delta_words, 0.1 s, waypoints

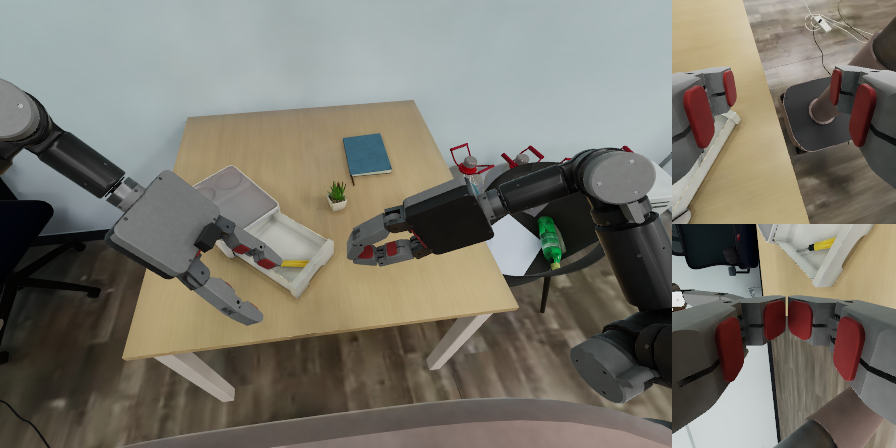R 27 552 356, -82 57 2, 57 82 -2, 5. L -139 557 280, 63 76 -17, -19 -6 -98, 105. Base. Head -7 51. Camera 802, 0 79 62, 100 0 0

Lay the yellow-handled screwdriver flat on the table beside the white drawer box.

R right 0 tipaway 1 tipright 1 close 1 L right 0 tipaway 0 close 1 B505499500
